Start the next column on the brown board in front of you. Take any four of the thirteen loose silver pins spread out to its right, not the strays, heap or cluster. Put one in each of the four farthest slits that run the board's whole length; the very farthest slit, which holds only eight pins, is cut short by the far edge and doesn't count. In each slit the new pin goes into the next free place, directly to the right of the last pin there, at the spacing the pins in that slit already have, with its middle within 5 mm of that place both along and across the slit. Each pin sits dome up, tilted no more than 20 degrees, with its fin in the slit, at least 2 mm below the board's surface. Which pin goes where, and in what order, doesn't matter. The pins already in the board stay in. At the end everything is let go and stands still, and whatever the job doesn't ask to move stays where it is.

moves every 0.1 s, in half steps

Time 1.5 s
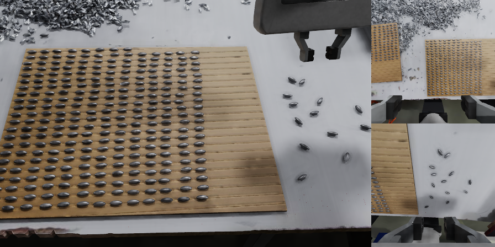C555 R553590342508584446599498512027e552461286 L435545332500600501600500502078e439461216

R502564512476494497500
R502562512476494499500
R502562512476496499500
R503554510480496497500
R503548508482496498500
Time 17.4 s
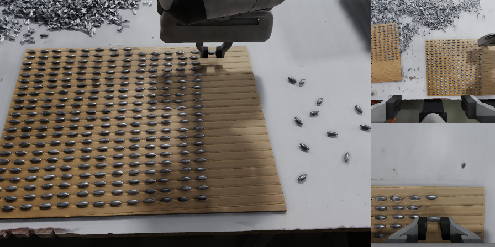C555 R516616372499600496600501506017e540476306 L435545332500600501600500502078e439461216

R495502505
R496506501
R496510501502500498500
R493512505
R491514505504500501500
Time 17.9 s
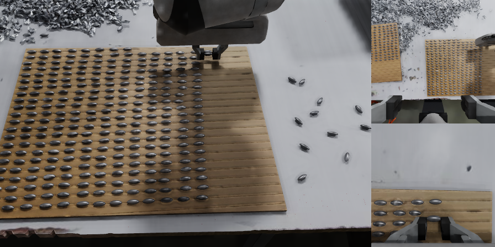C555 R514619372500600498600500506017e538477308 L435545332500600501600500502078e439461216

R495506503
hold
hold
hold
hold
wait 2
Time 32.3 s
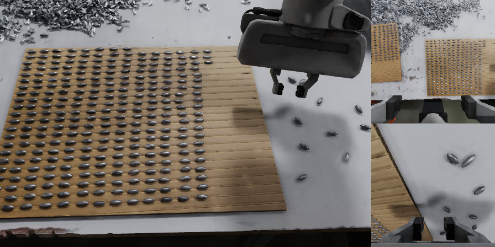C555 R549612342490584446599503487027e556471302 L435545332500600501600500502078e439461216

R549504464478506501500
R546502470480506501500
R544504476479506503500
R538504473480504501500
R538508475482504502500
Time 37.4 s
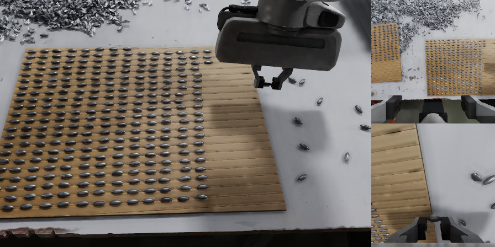C555 R538613349495592462600503495017e551469300 L435545332500600501600500502078e439461216

R452502526523494497500
R453502536527492498500
R456502530523494497500
R452508528521494497500
R457510533522494499500
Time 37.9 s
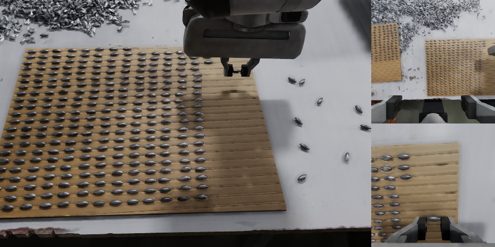C555 R526614358498598483600502502017e546470300 L435545332500600501600500502078e439461216

R459510531522494499500
R478506515512496498500
R486506514508498497500
R486508516510498499500
R478510515512498500500
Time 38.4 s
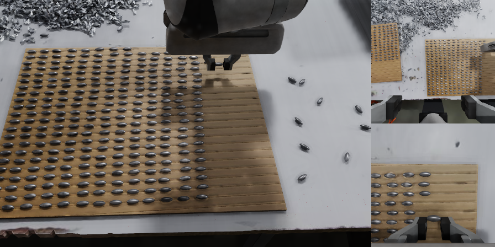C555 R519616363499600495600501506017e542472303 L435545332500600501600500502078e439461216

R483508510508498497500
R489504509506498497500
R495502507
R497508506
R495510507
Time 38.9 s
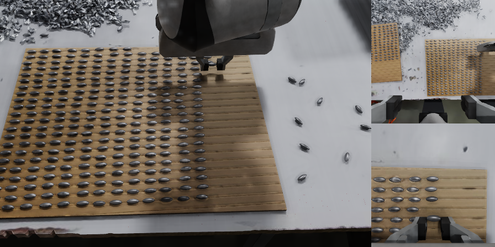C555 R516618364500600498600500507017e539474304 L435545332500600501600500502078e439461216

R491510509502500500500
R491508505
R498504502
hold
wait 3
R500504502
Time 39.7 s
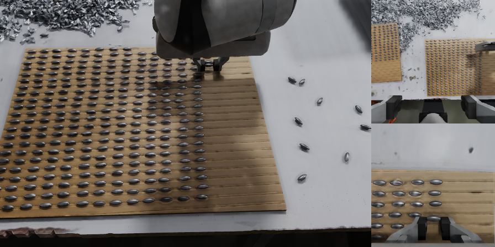C555 R515619365500600499600500507017e538475306 L435545332500600501600500502078e439461216

R502510502502500500500
R502510500
R500508500
R500502498
R500504498
R500504498
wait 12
R500498498
R500494498
R500494498
R501494496
R498496498
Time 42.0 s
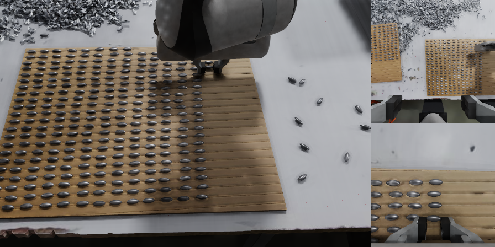C555 R515621365500600500600500507017e538476306 L435545332500600501600500502078e439461216

R498498498
R500498500
R502500500
R500502500
R500502502
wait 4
R500500502500500500506
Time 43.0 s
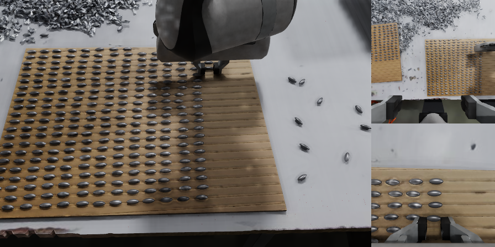C555 R515621365500600500600500507018e538476306 L435545332500600501600500502078e439461216

R500500502500500500506
hold
R502498500
R502486500
R502476500
R500454498
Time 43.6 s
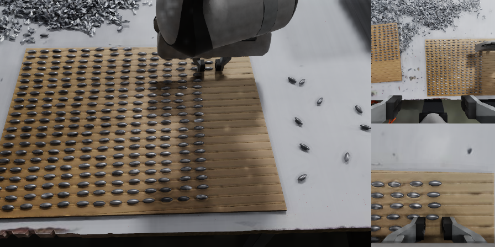C555 R515618366500600500600500507022e538475304 L435545332500600501600500502078e439461216

R497442492
R498430482498500500538
R501426476498500500538
R500436474500500502522
R500450472
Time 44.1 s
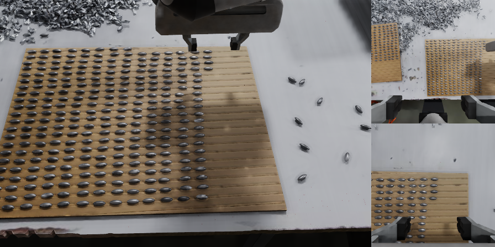C555 R516602362500600500600500506061e542465292 L435545332500600501600500502078e439461216

R500478482
R499492492
hold
R496498497
R496496499
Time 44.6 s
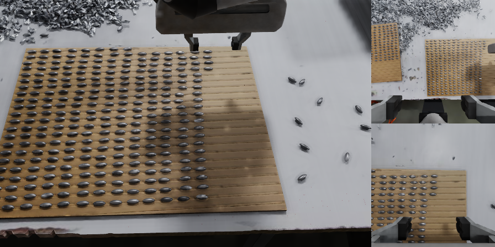C555 R516601361500600500600500506059e542464289 L435545332500600501600500502078e439461216

R498496498
hold
hold
hold
hold
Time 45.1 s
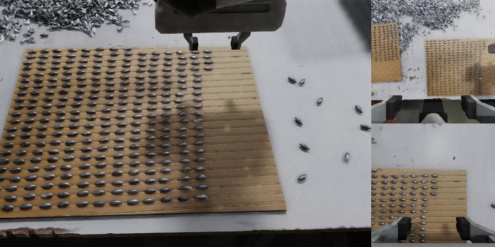C555 R515600360500600500600500507059e542463289 L435545332500600501600500502078e439461216

hold
hold
hold
hold
hold
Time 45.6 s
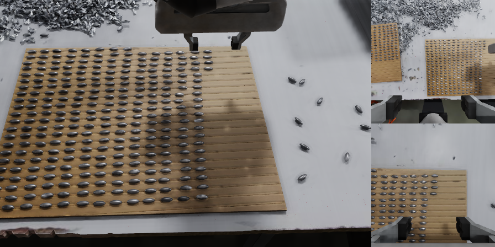C555 R516600360500600500600500507059e542463289 L435545332500600501600500502078e439461216

hold
hold
hold
hold
hold
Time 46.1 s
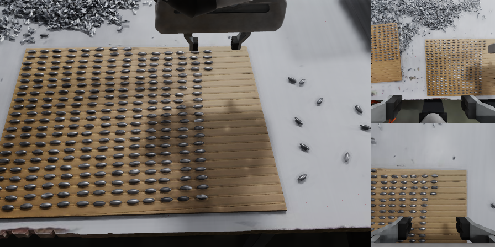C555 R516600360500600500600500507059e542463289 L435545332500600501600500502078e439461216

done
